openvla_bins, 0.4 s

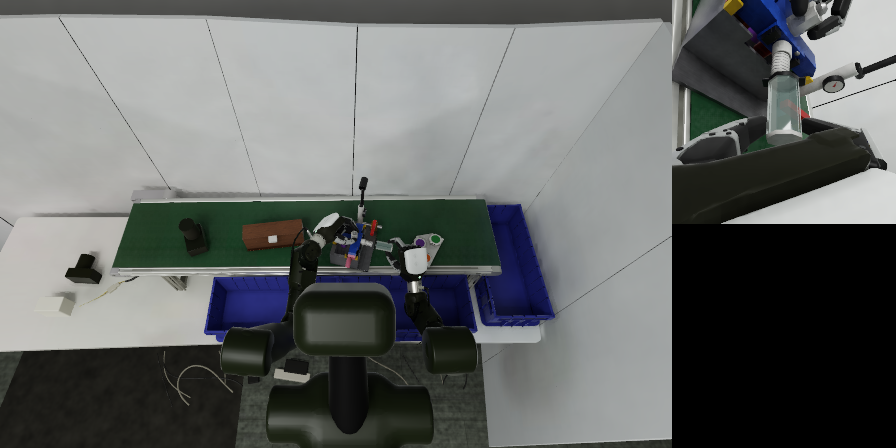R 186 82 1308, -63 -39 67, 13 -90 -41, 28, tips -5 123 171, -8 170 176, -15 118 112, -34 121 109, -54 124 107. L 69 44 1300, 85 39 36, 19 -86 48, 23, tips 6 132 165, 8 175 171, 20 125 109, 38 127 108, 58 129 106. Camera 1270, -2 -51 -86

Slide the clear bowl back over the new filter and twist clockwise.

123 126 129 128 128 128 0 128 128 128 128 128 128 128 128 128 128 128 128 128 128 128 128 128 128 128 128 128 0 128 128 128 128 128 128 128 128 128 128 128 128 128 128 128
